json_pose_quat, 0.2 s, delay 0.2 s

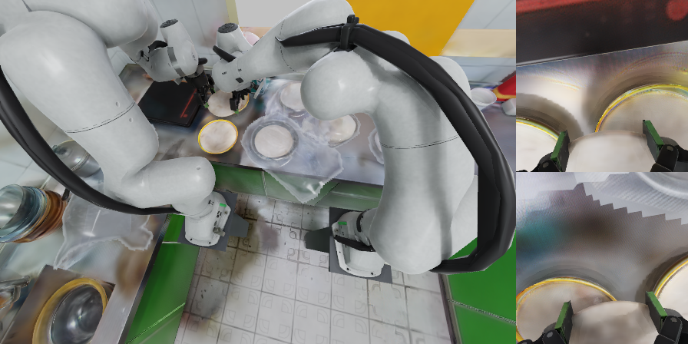R 514 261 276, 1 8 -100, -99 13 0, 88. L 533 420 277, -1 -9 -100, 99 -13 1, 88. Camera -91 10 924, 37 14 -92, 16 -98 -9
{"right": {"position": [0.514, 0.261, 0.276], "rotation": [0.031, -0.659, 0.751, 0.028], "gripper": 0.088}, "left": {"position": [0.533, 0.420, 0.277], "rotation": [0.031, 0.752, 0.658, -0.031], "gripper": 0.088}}

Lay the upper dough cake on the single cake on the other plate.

{"right": {"position": [0.571, 0.264, 0.264], "rotation": [0.032, -0.616, 0.786, 0.028]}, "left": {"position": [0.607, 0.414, 0.264], "rotation": [0.028, 0.785, 0.617, -0.036]}}
